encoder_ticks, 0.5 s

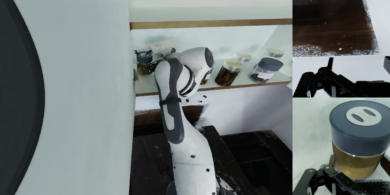R joints -46 -46 40 -104 71 112 133, 483 2 740, 66 56 -50, 65 -76 0, 81. L joints 0 -62 11 -161 6 127 2, 352 364 395, 47 -2 -88, -2 100 -3, 88. Camera -86 32 1091, 69 -3 -72, -4 -100 0
1520,1527,2500,866,2856,3324,3557,81,2044,1338,2177,219,2116,3495,2068,88

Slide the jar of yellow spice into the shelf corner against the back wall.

1449,1609,2605,956,2843,3369,3565,55,2044,1338,2177,219,2116,3495,2068,88
